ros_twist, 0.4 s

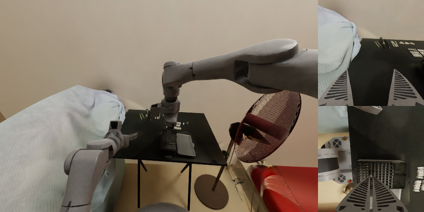R 410 -30 89, 1 -1 -100, 99 -11 1, 2. L 441 216 83, 84 0 -54, 0 -100 0, 119. Base. Camera -116 26 598, 86 0 -50, 0 -100 0

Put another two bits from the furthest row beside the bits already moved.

right_twist: {linear: {x: 0.042, y: -0.033, z: 0.038}, angular: {x: 0.00, y: -0.11, z: 0.01}}
right_gripper: {position: 0.000}
left_twist: {linear: {x: 0.000, y: 0.000, z: 0.000}, angular: {x: 0.00, y: 0.00, z: 0.00}}
left_gripper: {position: 0.119}
cmd_vel: {linear: {x: 0.000, y: 0.000}, angular: {z: 0.000}}
